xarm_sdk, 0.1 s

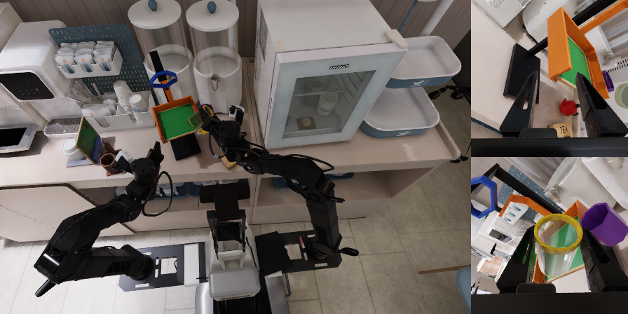R 394 34 290, 92 40 -2, 24 -59 -78, 46. L 327 227 213, 98 2 -22, 18 -66 73, 41. Camera -162 -17 917, 51 -4 -86, -10 -100 -2
right.set_servo_cartesian([394.3, 34.3, 289.7, -91.8, -39.1, -65.2])
right.set_gripper_position(387)
left.set_servo_cartesian([326.8, 226.8, 212.7, 106.6, -40.1, 80.2])
left.set_gripper_position(344)

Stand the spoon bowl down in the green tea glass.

right.set_servo_cartesian([407.0, 42.4, 298.3, -93.4, -44.9, -62.4])
right.set_gripper_position(0)
left.set_servo_cartesian([333.8, 256.8, 203.3, 111.7, -45.5, 78.6])
left.set_gripper_position(339)
